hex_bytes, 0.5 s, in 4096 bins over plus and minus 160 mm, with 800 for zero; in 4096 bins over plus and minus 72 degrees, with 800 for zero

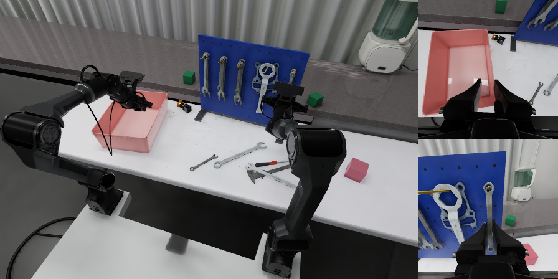R 287 512 736, 37 7 93, 93 1 -37, 8. L -263 564 723, 18 82 55, 95 0 -31, 26. Camera 765, 0 72 70, 100 0 0

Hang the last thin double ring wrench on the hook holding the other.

7D67FD9007E6803801FFF800800800800800800BCE
